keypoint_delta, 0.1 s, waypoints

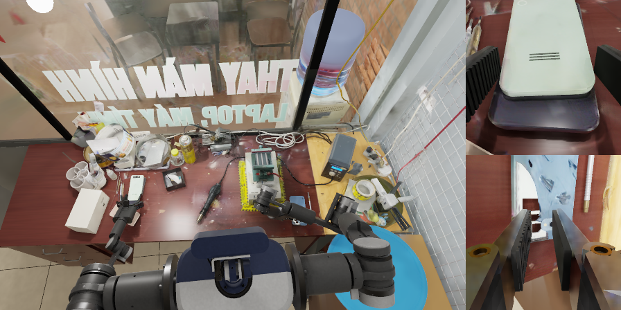R 270 1376 446, 55 82 14, 83 -56 5, 17. L -564 1392 578, -2 49 87, 100 1 2, 70. Camera 1426, -2 86 51, 100 3 0

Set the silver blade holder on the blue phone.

R560484529454519489469528488 L500486501460499500541500501
